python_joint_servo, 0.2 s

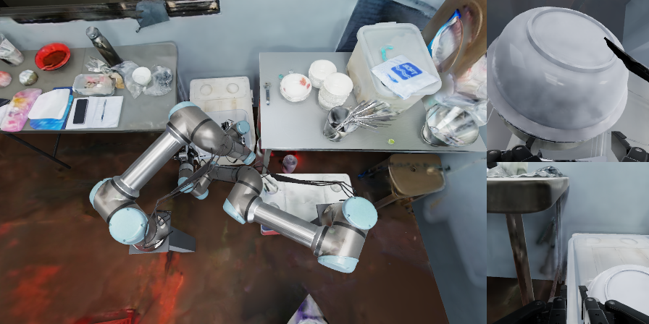R joints 148 18 27 -191 -137 -153, 524 318 -257, 92 8 -39, 9 -100 0, 17. L joints 42 -12 78 -151 -59 21, 639 102 -342, 33 41 -85, 86 24 45, 87. Camera -142 7 1076, 38 -1 -92, -6 -100 -1
right.servo_j([2.580, 0.311, 0.478, -3.326, -2.399, -2.671])
right.gripper.move(0.017)
left.servo_j([0.738, -0.203, 1.359, -2.634, -1.029, 0.374])
left.gripper.move(0.087)

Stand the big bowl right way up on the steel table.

right.servo_j([2.578, 0.310, 0.480, -3.327, -2.403, -2.670])
right.gripper.move(0.000)
left.servo_j([0.740, -0.207, 1.360, -2.627, -1.026, 0.378])
